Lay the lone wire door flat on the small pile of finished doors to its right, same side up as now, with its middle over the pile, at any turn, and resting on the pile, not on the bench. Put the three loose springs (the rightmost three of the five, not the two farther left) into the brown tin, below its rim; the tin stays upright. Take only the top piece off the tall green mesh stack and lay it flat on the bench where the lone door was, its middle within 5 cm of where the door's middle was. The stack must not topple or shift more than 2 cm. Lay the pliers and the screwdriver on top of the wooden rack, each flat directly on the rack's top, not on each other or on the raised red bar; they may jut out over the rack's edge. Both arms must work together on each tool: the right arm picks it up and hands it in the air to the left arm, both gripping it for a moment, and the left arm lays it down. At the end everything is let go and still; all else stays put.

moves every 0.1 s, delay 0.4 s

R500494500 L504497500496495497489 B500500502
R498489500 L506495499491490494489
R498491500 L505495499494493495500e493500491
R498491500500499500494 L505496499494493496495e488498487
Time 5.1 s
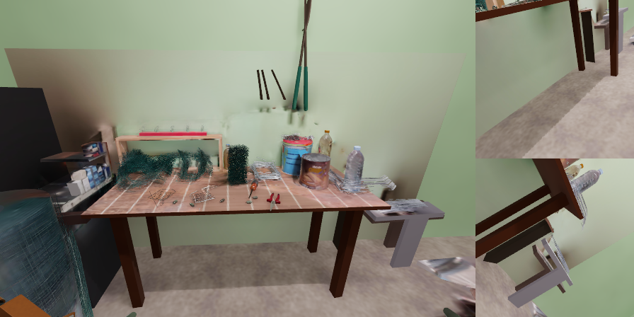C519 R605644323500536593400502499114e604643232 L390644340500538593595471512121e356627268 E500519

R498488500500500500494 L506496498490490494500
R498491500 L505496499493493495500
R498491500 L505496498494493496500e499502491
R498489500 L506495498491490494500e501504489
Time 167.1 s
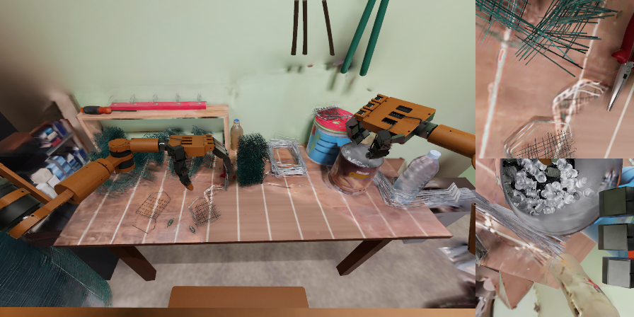C543 R618610375535594497462511408061e640622267 L464639361485589457551545574115e381598299 E500543

hold
hold
hold
hold
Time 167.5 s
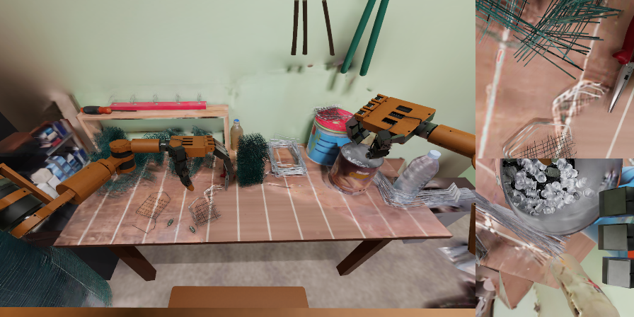C543 R618610375535594497462511408061e640622267 L465640361485589457551545574115e382598299 E500543

hold
L501506501
L502512502
L502507501
L502503500
L501505501
L501503496
L501501491
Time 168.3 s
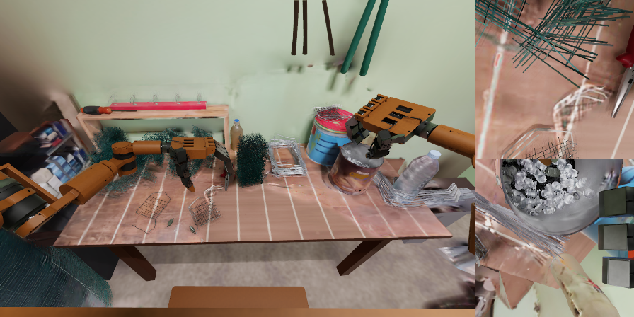C543 R618610375535594497462511408061e640622267 L465642362485589457551544574115e384598299 E500543

L501501490
L500501492
L500501493
L500500494
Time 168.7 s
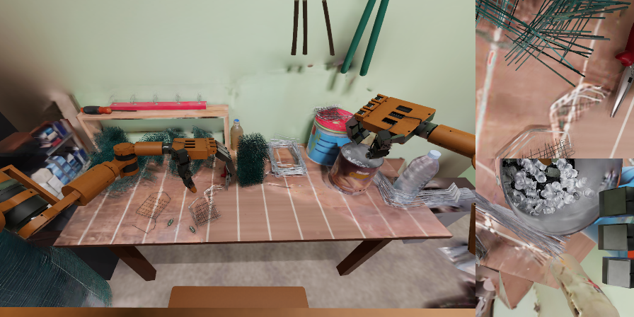C543 R618610375535594497462511408061e640622267 L467643361485589457551544574114e384599299 E500543

L500500494
L500500494
L500500495
L500501497
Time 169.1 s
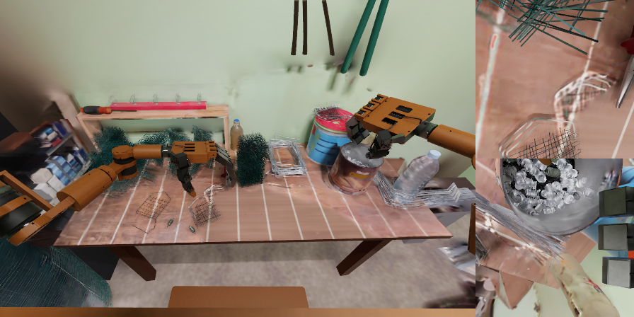C543 R618610375535594497462511408061e640622267 L467644357485589457551544574115e380601296 E500543

L500500497
L500500497
L500500497
L500500497
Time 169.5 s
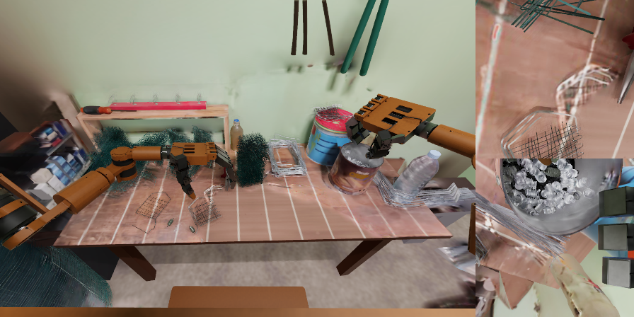C543 R618610375535594497462511408061e640622267 L467644355485589457551544574115e378603295 E500543

L500500497
L500500497
L500500497
L500500497
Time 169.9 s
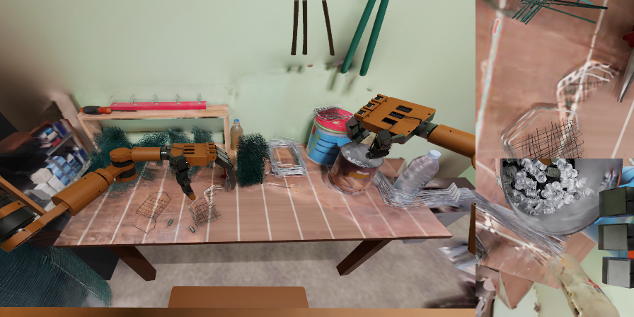C543 R618610375535594497462511408061e640622267 L467643354485589457551544574115e377603294 E500543

L500500498
L500500498
L500500497
L500500497
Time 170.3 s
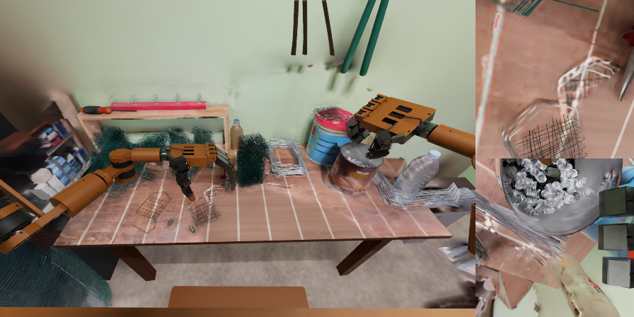C543 R618610375535594497462511408061e640622267 L467643353485589457551544574115e376604293 E500543

L500500498
L500500498
L501500497
hold
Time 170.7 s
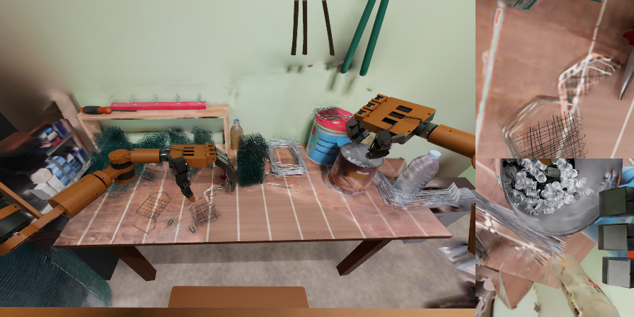C543 R618610375535594497462511408061e640622267 L467643352485589457551544574115e375604292 E500543

hold
hold
hold
hold
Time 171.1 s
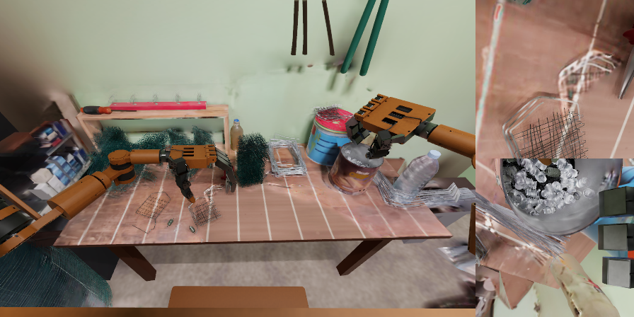C543 R618610375535594497462511408061e640622267 L467643351485589457551544574115e374604292 E500543

L500495501498499500500
L500489502496499500500
L501489507494499501500
L502490511492498501500
L502493509494498501500
L502497509495499500500
L503499510494499500500
